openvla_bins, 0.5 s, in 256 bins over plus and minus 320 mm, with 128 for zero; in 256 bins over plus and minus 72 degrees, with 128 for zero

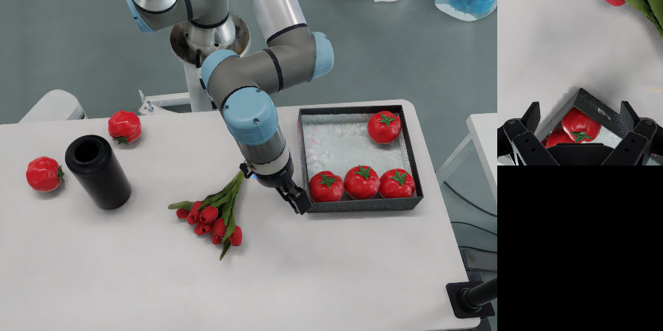R 75 63 911, 24 47 85, -61 -61 51, 88. Camera 973, 1 -47 -88

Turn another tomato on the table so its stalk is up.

42 134 105 116 116 148 255
